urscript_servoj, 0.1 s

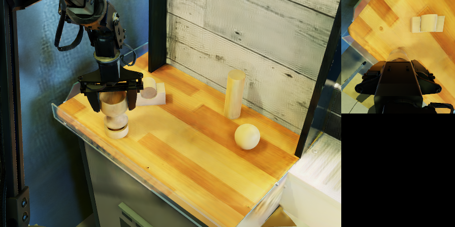R joints 36 24 17 1 44 -13, 279 201 65, 5 3 -100, 74 -67 2, 48. Camera -54 -248 547, 53 51 -68, 69 -72 0
servoj([0.6279, 0.4151, 0.2984, 0.0243, 0.7719, -0.2271])
rq_move(35)

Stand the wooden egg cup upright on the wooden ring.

servoj([0.6263, 0.4178, 0.3091, 0.0246, 0.7753, -0.2306])
rq_move(237)
